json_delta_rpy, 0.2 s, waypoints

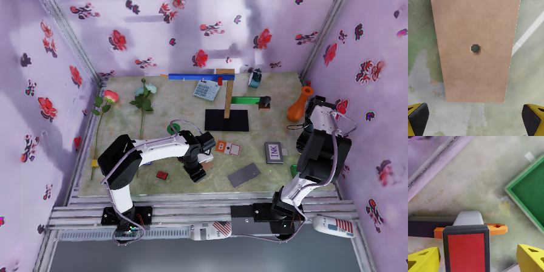R 250 -462 93, -10 -26 -96, -77 63 -9, 63. L 178 42 34, -1 3 -100, -83 -56 0, 79. Camera -188 -22 942, 51 1 -86, -2 -100 -2

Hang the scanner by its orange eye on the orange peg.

{"right": {"position": {"x": 7.9, "y": -6.0, "z": -7.8}, "rotation": {"roll": -0.5, "pitch": -1.9, "yaw": 0.0}}, "left": {"position": {"x": 3.6, "y": -4.7, "z": -13.1}, "rotation": {"roll": -1.6, "pitch": -1.0, "yaw": 0.0}, "grip": 0.86}}
